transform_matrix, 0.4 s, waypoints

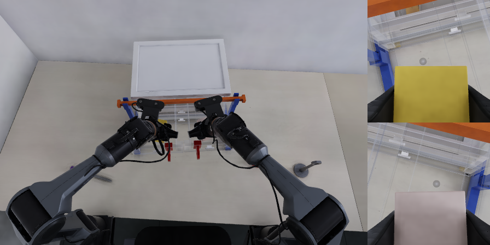R 329 -73 211, 41 15 -90, 35 -94 0, 60. L 311 101 212, 43 -7 -90, -16 -99 0, 60. Camera 10 -6 937, 41 2 -91, 5 -100 0
right matrix: 0.841 0.352 0.411 0.329 0.317 -0.936 0.152 -0.073 0.438 0.002 -0.899 0.211; gripper: 0.060
left matrix: 0.889 -0.157 0.431 0.311 -0.143 -0.988 -0.066 0.101 0.436 -0.003 -0.900 0.212; gripper: 0.060

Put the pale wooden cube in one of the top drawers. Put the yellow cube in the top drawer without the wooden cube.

right matrix: 0.837 0.352 0.418 0.332 0.314 -0.936 0.159 -0.071 0.448 -0.002 -0.894 0.212; gripper: 0.024
left matrix: 0.883 -0.160 0.442 0.312 -0.141 -0.987 -0.075 0.100 0.448 0.004 -0.894 0.216; gripper: 0.025
